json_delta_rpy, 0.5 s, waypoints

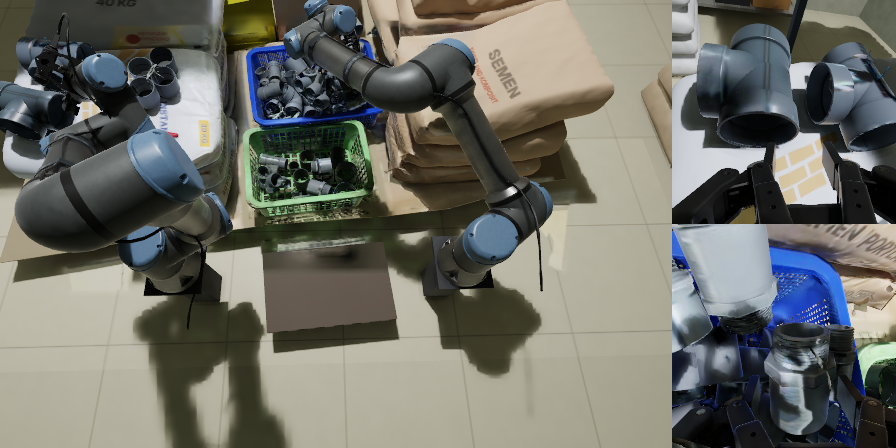R 655 -111 175, -35 -38 -86, -92 -3 39, 66. L 404 642 473, 36 72 -60, 93 -26 25, 42. Camera -282 -25 1256, 36 -2 -93, -2 -100 1

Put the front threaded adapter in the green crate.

{"right": {"position": {"x": -1.5, "y": -0.9, "z": -2.2}, "rotation": {"roll": -0.2, "pitch": 0.0, "yaw": 0.0}, "grip": 0.26}, "left": {"position": {"x": 0.1, "y": 0.0, "z": 0.0}}}
